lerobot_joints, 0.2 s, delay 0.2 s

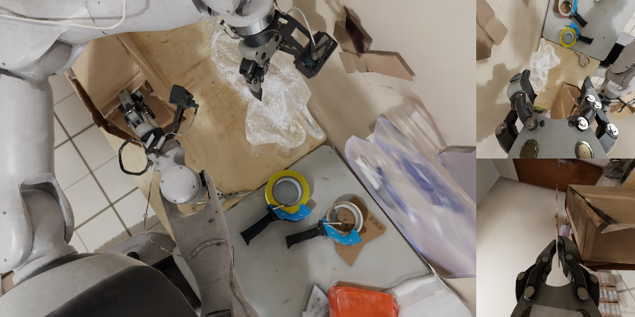R joints -46 -113 18 -65 13 6 17, 242 435 355, 1 100 -2, 23 -2 -97, 4. L joints -36 -40 10 -75 -28 -43 -86, 489 243 495, 13 -35 -93, -94 -35 0, 91. Camera 255 21 1208, 12 18 -98, 82 -57 0
{"right_j1.pos": -46.4, "right_j2.pos": -113.2, "right_j3.pos": 18.4, "right_j4.pos": -64.7, "right_j5.pos": 13.0, "right_j6.pos": 5.7, "right_j7.pos": 17.3, "right_grip.pos": 3, "left_j1.pos": -36.1, "left_j2.pos": -40.5, "left_j3.pos": 10.4, "left_j4.pos": -75.4, "left_j5.pos": -28.3, "left_j6.pos": -42.9, "left_j7.pos": -86.1, "left_grip.pos": 75}

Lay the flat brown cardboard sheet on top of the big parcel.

{"right_j1.pos": -46.7, "right_j2.pos": -113.3, "right_j3.pos": 16.9, "right_j4.pos": -59.8, "right_j5.pos": 13.0, "right_j6.pos": 1.4, "right_j7.pos": 17.7, "right_grip.pos": 0, "left_j1.pos": -36.1, "left_j2.pos": -40.5, "left_j3.pos": 10.4, "left_j4.pos": -75.4, "left_j5.pos": -28.3, "left_j6.pos": -42.9, "left_j7.pos": -86.1, "left_grip.pos": 75}
